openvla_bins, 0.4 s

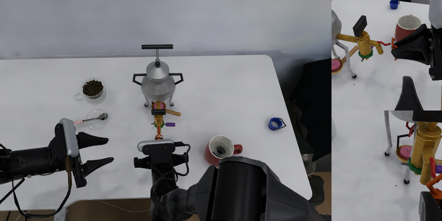R -18 93 738, -9 -54 84, 99 -9 5, 10. L -146 99 620, 85 -6 52, 34 82 -46, 43. Camera 850, 1 -49 -87

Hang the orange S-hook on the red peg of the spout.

128 123 136 129 127 127 0 128 128 128 128 128 128 111
